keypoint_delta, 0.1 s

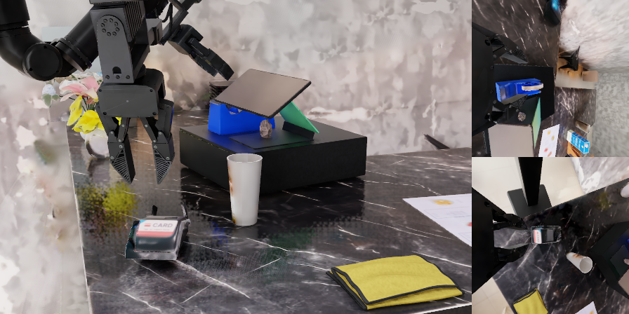R -137 249 835, 4 95 31, 99 -1 -11, 39. L -30 181 1462, 68 67 30, 40 0 -91, 83. Camera 416, 0 26 97, 100 1 0

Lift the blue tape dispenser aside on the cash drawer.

R500500500496500500505500499 L511501491499499508498500498
